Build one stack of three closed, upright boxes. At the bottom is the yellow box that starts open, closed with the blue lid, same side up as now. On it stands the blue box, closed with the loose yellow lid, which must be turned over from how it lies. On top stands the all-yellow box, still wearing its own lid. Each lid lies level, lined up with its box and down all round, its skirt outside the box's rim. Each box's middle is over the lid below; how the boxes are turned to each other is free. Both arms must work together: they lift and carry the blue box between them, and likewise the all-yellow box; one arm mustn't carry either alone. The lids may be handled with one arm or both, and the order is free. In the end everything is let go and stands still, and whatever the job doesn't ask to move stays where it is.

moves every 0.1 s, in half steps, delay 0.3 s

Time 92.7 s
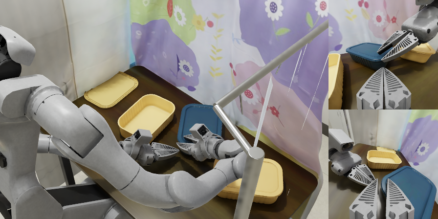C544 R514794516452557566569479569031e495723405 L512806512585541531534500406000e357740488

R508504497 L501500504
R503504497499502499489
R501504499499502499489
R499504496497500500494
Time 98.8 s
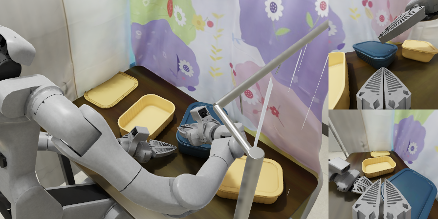C544 R513782520454559567581495559018e500718397 L509807517586541531534499406000e355739490

R507520504511484491500
R501516504507492496500e507492530
R500512506e509490514
R510502507
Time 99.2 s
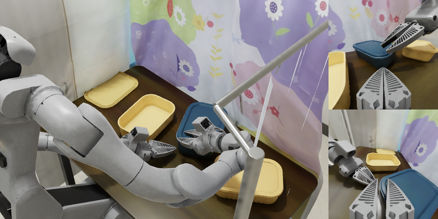C544 R515789518449557564570484570031e499720406 L508807516586541531534499406000e355739490

R507500507
R501498507
R500496506
R499496504500500500489
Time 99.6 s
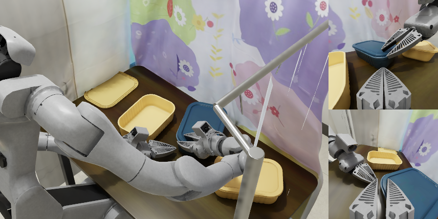C544 R515793517448557563567481572031e500719410 L508807516586541531534499406000e355739490

R500496503500500500489
R500496503500500500494
hold
hold
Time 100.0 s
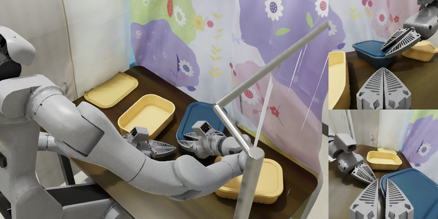C544 R515793518448557564567481572026e500719411 L508807516586541531534499406000e355739490

hold
R501498501500500500492
R501498501500500500492
R500500500500500500495
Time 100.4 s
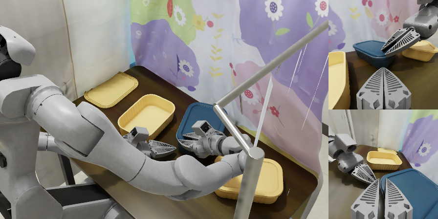C544 R515793518448557564567481572020e500719411 L508807516586541531534499406000e355739490

hold
hold
hold
R500500500500500500485
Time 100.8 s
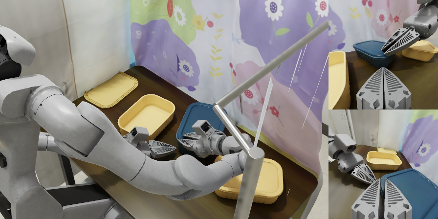C544 R515793518448557564567481572015e500719411 L508807516586541531534499406000e355739490

hold
hold
hold
hold
hold
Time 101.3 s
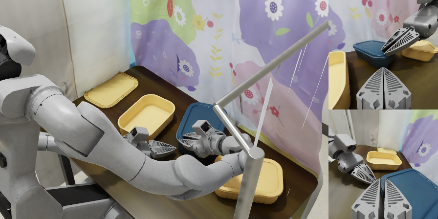C544 R515793518448557564567481572015e500719411 L508807516586541531534499406000e355739490

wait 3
R500496500
R500492500
R500488500
R500486500
R500482500
R501480499e517484477
R501476499e520480474
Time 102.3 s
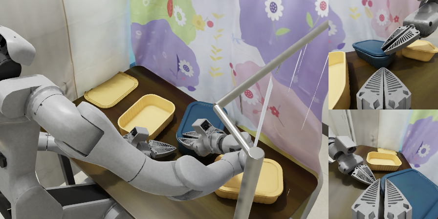C544 R515791518448557563567481572015e501718409 L508807516586541531534499406000e355739490

R511470500
R509476503
R503492500
R503496503
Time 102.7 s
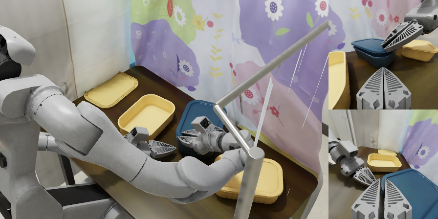C544 R514787518447557563567482572015e503716405 L508807516586541531534499406000e355739490

R503498503
R503498503
R503498503
R501498501
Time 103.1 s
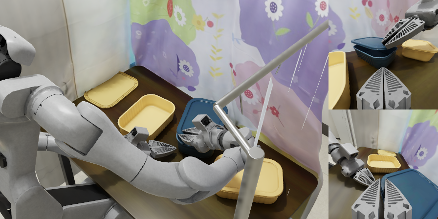C544 R515786518448557563567481572015e504715404 L508807516586541531534499406000e354739490

R501498501
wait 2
R489490506 L477484492
R476484513499502501490 L453468482
R446478520494506503490 L415454484499498501531
R424478526492508503490 L387444492499496501531
R397478533489510506490 L373444518497492503522
R384482540487514507490 L367450540497490506500
R376490543487516507490 L369450553497488506500
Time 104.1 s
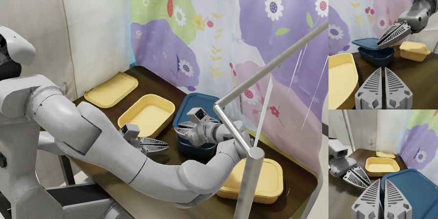C544 R508781523449557565569482570015e504714400 L497799514586541532535499406018e342736487

R373496543484516507490 L372452550497490506500
R369498545484514507490 L372452550497490506500
R366498547486514509490 L373452549497490506500e411410465
R379496543489514509490e455550554 L373452546496490504500e418402458
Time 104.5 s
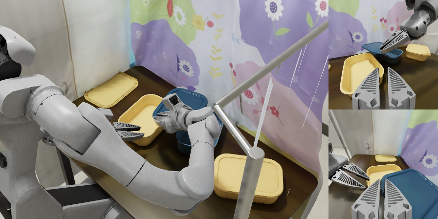C544 R488776533455560566577490563015e503714395 L472787524582543538542500409030e320724484

R390498537489512509490e448550558 L372452545494488506500
R415500526492508506490 L398460535496490504500
R438498517494504506490 L425470522496494501500
R469500506 L462486510
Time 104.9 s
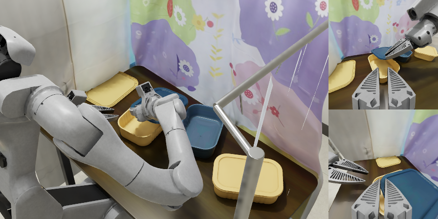C544 R467775542459564565584498555015e499720402 L450778536578545544549501413030e304709480

R484504499 L489496500
R494504497 L500498500
R496504496 L500496500
R496504496 L500496500
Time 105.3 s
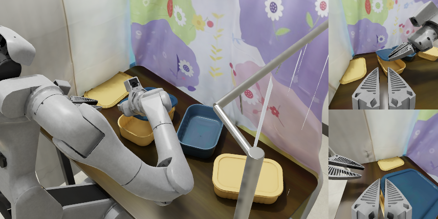C544 R456774546460565565586503551015e493725410 L434771542574548547553500415030e296695475

R496504496
R497504497
hold
hold
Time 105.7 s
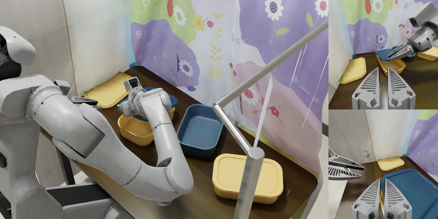C544 R456775546459565564586503551015e493725410 L434771542575548546553500415030e296695475

hold
R500516500
R500532500499500499490
R500532500
R499520501
R493514493
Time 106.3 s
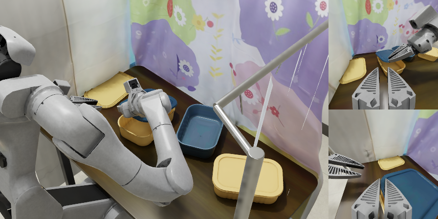C544 R456777546460565564586503551015e492726409 L434771542575547546553500415030e296695475

R487512482
R484520479504500496490
R489526483510500493490
R487528485511498494490
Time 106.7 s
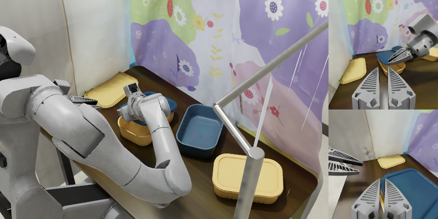C544 R455781545460566564586503551015e491726409 L434771542575547546553500415030e296695475

R490528487510498493490
R490528490510500493490
R491526492510500493490
R493522493508500494490
